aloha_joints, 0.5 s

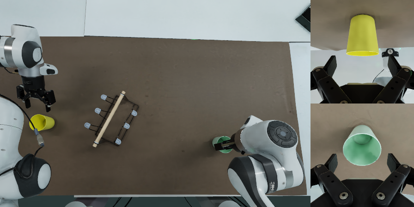R joints 8 -16 3 -143 1 117 0, 383 -326 112, -16 -3 -99, 20 -98 0, 88. L joints -2 54 4 -50 13 52 19, 533 517 105, -81 15 -57, -18 -98 0, 88. Camera 457 13 865, 14 -2 -99, 0 -100 2
[-0.043, 0.951, 0.078, -0.871, 0.221, 0.914, 0.334, 1.00, 0.140, -0.276, 0.050, -2.493, 0.015, 2.050, -0.001, 1.00]

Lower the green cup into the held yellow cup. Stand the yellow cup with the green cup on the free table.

[-0.037, 0.854, 0.075, -1.131, 0.209, 1.075, 0.300, 1.00, 0.140, -0.249, 0.053, -2.530, 0.015, 2.112, 0.000, 1.00]
